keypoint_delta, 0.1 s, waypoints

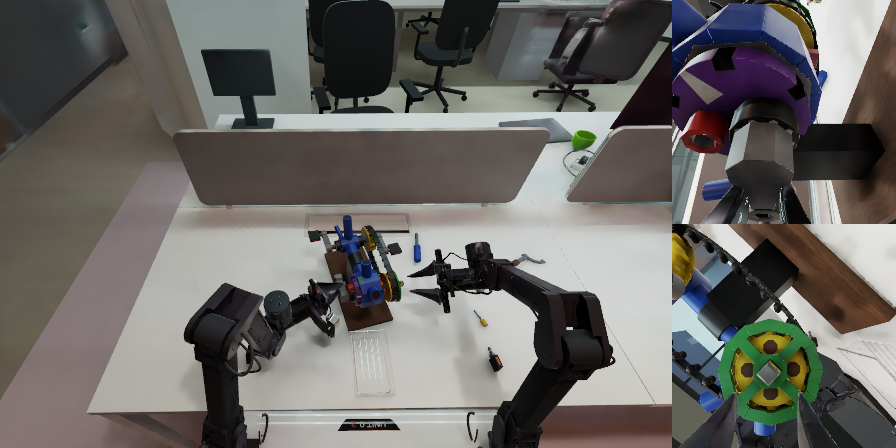R 208 754 470, -93 33 12, 17 71 -69, 37. L 15 765 467, 84 4 54, -2 100 -5, 17. Camera 890, 0 74 67, 100 0 0

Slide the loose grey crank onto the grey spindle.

R510497498499492508503509492 L501501500502478497502512495
